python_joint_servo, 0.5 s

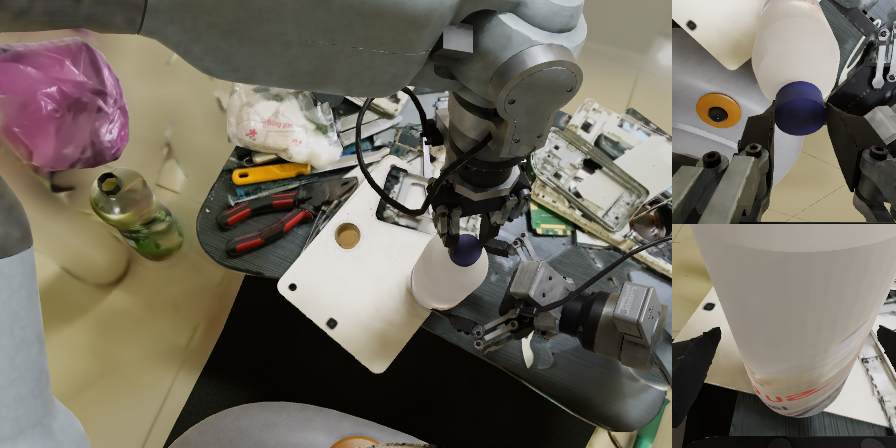R joints -41 34 -16 104 33 -4 -45, 365 -28 388, 11 90 -43, 99 -12 0, 92. L joints 117 73 -88 -97 136 -1 -66, 362 -27 526, -22 -12 -97, 50 -87 0, 31. Camera 125 37 1235, 29 10 -95, 31 -95 0
right.servo_j([-0.717, 0.586, -0.277, 1.821, 0.575, -0.076, -0.779])
right.gripper.move(0.092)
left.servo_j([2.046, 1.279, -1.535, -1.699, 2.376, -0.013, -1.153])
left.gripper.move(0.031)

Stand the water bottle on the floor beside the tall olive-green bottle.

left.servo_j([1.868, 0.967, -1.420, -1.892, 2.310, -0.202, -1.144])
left.gripper.move(0.012)
